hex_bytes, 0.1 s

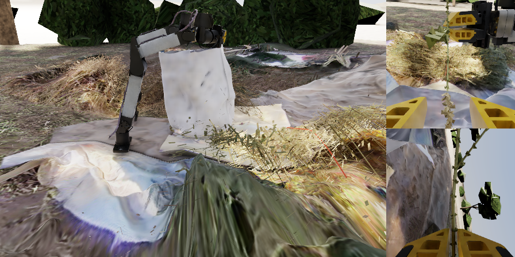R 141 116 1834, 56 3 83, 14 -99 -6, 5. L 48 137 1991, 48 11 -87, -87 -7 -49, 37. Camera 628, 0 29 96, 100 -1 0

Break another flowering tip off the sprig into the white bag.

800800800800800800FFF80080080080080080099E
